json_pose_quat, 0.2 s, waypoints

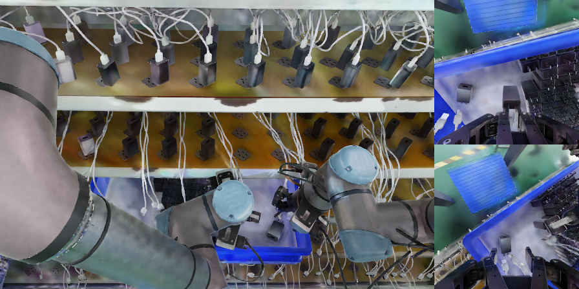R 358 -185 -69, 24 21 -95, 53 79 31, 53. L 402 -55 -108, 49 -8 -87, 27 96 7, 15. Camera -110 6 661, 71 -2 -70, -1 -100 1
{"right": {"position": [0.358, -0.185, -0.069], "rotation": [0.085, 0.295, 0.942, 0.138], "gripper": 0.053}, "left": {"position": [0.402, -0.055, -0.108], "rotation": [0.255, 0.140, 0.957, -0.002], "gripper": 0.015}}

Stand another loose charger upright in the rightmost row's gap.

{"left": {"position": [0.409, -0.046, -0.128], "rotation": [0.202, 0.028, 0.979, -0.002], "gripper": 0.000}}
